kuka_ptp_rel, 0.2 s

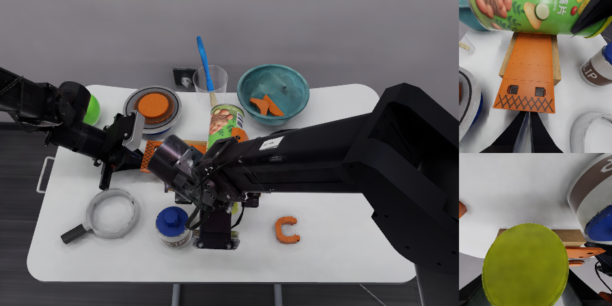R joints 57 117 70 -28 26 -124, 291 -3 75, 47 -4 -88, 6 100 -2, 67. L joints -3 131 72 -28 50 87, 371 151 22, -4 -77 -63, -100 2 4, 0. Camera -33 -27 708, 53 1 -85, 0 -100 -1

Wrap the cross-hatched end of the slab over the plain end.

R: PTP_REL {A1 0.04, A2 0.00, A3 0.00, A4 -0.03, A5 0.21, A6 0.00}
R: GRIP(50.0)
L: PTP_REL {A1 -0.20, A2 -1.54, A3 2.13, A4 -5.27, A5 -0.50, A6 1.87}
